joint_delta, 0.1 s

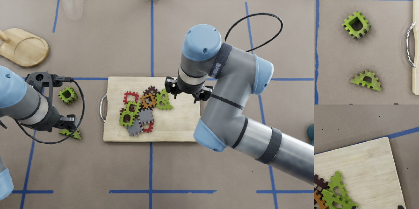R joints 36 -49 88 -92 113 78, 488 -118 88, -1 -1 -100, -26 -97 1, 62. L joints -33 -107 -113 -92 -112 -66, 380 262 116, 0 0 -100, -1 -100 0, 61. Camera 195 -17 815, 35 -1 -94, -1 -100 1

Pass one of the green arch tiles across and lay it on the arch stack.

R441623407478465549499 L500500500500500500501
